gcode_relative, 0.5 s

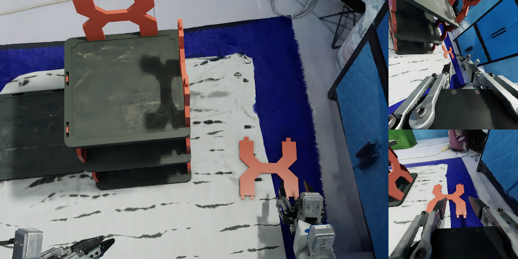R 379 -186 91, 85 -6 -53, -8 -100 -2, 55. L 252 216 363, 44 -75 -48, -33 -64 69, 31. Camera 109 79 1188, 37 -4 -93, -12 -99 0

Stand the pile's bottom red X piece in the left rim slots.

T1 G91 G1 X-2.6 Y-7.2 Z-23.4 A0.0 B1.5 C-2.0 S55.6
T2 G91 G1 X0.0 Y0.0 Z0.0 A0.0 B0.0 C0.0 S32.5
